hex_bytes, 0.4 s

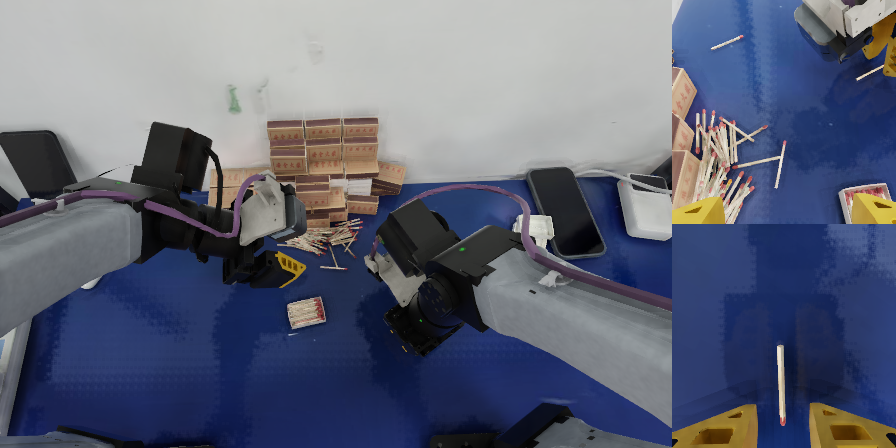R 124 585 145, -3 100 4, 82 0 57, 18. L -43 506 229, 81 58 8, 11 -1 -99, 48. Camera 604, 2 89 46, 100 -2 0

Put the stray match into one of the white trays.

80580481A80C8077F7CDC8008008008008008007D1
